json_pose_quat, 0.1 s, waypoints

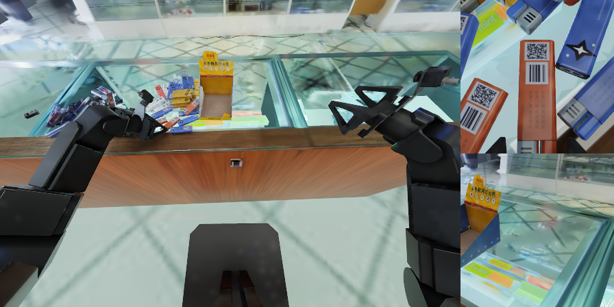R 511 -261 197, 85 52 -8, 53 -85 0, 99. L 569 276 25, 50 -40 -77, -62 -78 0, 36. Base. Camera 221 28 438, 50 -1 -87, -1 -100 0
{"right": {"position": [0.511, -0.261, 0.197], "rotation": [0.187, -0.708, -0.200, -0.651], "gripper": 0.099}, "left": {"position": [0.569, 0.276, 0.025], "rotation": [0.111, 0.887, -0.309, 0.323], "gripper": 0.036}, "base": [0.000, 0.000, 0.000]}

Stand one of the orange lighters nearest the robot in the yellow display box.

{"left": {"position": [0.572, 0.276, 0.015], "rotation": [0.112, 0.888, -0.308, 0.322]}}
